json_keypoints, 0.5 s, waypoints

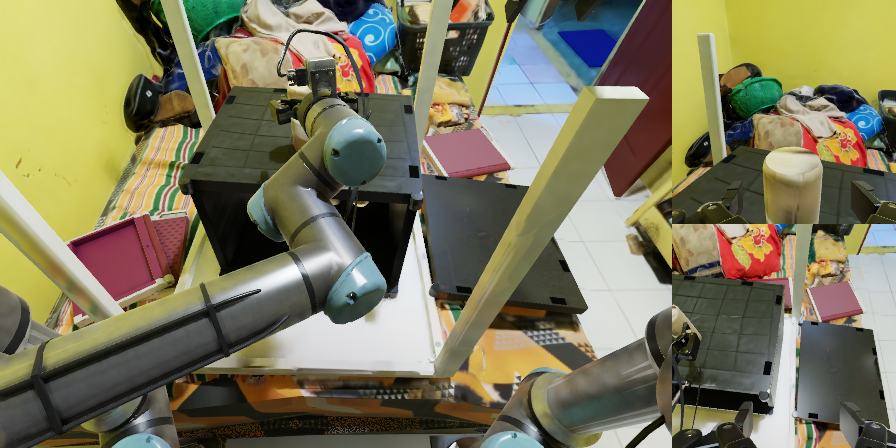R 389 -240 751, 45 -1 -89, 2 -100 2, 73. L 577 40 527, 91 25 -33, 26 -97 -2, 87. Camera -27 -7 907, 62 -1 -79, -1 -100 1
{"right": {"points": [334.9, -239.3, 858.6, 387.9, -194.0, 750.5, 389.4, -286.5, 752.1]}, "left": {"points": [467.5, 10.4, 565.7, 590.7, -11.7, 525.7, 563.2, 91.8, 527.3]}}

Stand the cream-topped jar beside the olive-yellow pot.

{"right": {"points": [335.0, -239.3, 858.7, 387.8, -194.2, 750.5, 389.3, -286.7, 752.2]}, "left": {"points": [509.5, 22.0, 546.9, 632.6, 0.2, 506.7, 605.1, 103.6, 508.6]}}
